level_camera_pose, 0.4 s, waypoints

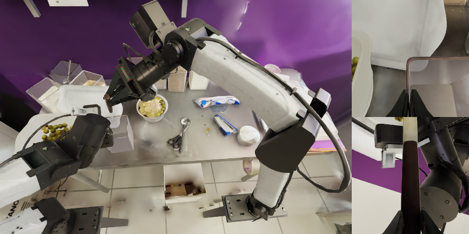R -143 307 249, -81 48 -34, 54 37 -76, 17. L -237 495 270, -14 63 76, 98 -1 19, 5. Camera 623, 3 84 55, 100 -4 0
R464577312419548466554537424017 L441624317486563576598499519005

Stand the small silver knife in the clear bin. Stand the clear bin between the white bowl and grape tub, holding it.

R465579313421552468553534423000 L441624317486563576598499519000
